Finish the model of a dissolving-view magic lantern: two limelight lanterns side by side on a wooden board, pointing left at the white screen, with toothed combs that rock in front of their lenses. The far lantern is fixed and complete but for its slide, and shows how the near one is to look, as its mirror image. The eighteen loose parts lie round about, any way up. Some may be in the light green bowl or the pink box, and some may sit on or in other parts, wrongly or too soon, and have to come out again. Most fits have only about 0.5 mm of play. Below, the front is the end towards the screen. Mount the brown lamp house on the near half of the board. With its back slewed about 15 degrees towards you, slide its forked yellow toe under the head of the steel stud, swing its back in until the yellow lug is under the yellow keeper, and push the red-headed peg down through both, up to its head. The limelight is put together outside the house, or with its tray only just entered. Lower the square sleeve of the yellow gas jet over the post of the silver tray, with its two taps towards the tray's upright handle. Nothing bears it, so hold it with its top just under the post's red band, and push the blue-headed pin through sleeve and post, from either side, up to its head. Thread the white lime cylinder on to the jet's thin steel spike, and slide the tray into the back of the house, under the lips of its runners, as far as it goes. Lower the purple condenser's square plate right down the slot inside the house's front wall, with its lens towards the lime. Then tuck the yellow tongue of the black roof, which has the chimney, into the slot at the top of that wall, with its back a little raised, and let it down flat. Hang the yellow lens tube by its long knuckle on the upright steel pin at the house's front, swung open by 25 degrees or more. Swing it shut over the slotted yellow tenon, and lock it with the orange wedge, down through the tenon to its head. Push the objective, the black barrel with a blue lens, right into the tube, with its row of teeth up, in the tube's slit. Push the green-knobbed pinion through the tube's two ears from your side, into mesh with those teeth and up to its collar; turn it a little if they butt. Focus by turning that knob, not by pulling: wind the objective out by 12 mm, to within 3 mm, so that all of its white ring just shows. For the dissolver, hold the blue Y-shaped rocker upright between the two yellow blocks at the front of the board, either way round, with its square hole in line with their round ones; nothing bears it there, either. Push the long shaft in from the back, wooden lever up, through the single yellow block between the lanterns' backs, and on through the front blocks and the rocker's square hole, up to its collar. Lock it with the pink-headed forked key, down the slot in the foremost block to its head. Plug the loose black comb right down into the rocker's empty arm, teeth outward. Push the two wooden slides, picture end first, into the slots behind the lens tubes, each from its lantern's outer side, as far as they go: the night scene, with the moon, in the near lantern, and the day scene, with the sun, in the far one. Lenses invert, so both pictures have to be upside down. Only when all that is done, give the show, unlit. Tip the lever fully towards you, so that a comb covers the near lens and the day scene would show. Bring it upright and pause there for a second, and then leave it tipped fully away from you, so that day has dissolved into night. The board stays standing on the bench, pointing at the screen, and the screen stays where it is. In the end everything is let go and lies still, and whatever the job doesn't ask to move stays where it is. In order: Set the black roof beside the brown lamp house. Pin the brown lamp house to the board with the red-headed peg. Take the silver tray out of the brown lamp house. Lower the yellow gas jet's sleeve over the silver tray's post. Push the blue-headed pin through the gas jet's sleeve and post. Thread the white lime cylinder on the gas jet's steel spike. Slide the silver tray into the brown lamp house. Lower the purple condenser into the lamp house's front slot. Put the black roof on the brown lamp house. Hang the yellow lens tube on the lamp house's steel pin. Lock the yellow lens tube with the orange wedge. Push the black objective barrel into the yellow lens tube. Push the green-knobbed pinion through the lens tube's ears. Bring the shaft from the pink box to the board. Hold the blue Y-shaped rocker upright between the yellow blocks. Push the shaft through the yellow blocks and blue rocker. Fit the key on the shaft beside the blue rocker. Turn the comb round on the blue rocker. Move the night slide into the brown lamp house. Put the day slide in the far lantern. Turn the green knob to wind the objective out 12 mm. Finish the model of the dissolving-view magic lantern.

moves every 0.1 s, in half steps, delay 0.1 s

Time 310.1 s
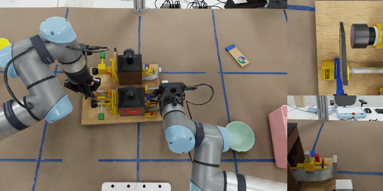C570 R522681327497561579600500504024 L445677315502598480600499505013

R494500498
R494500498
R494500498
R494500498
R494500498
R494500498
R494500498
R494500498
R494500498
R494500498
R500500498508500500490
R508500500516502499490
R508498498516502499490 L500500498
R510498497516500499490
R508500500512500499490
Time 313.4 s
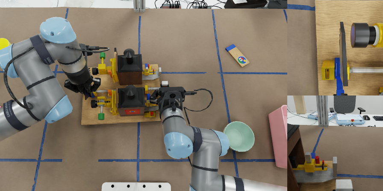C570 R522681326498555584600499503024 L445677314502598480600499505013

hold
hold
hold
hold
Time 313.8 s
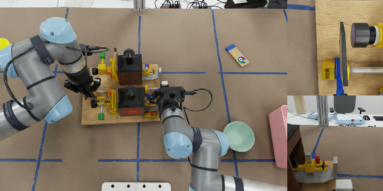C570 R521681326498555584600499503024 L445677314502598480600499505013

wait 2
R498498502500500498490
R500498502502502498490 L502500502
R500498502500502498490
R500498504498502498490
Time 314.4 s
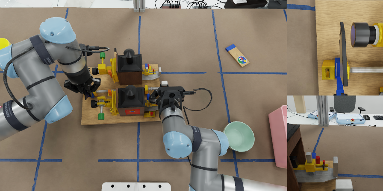C570 R521681326498555583600498503024 L445677314501598480600500505013

R500498504494500498490
R500498504490500499490
R500500504492500498490
R500500504494500498490
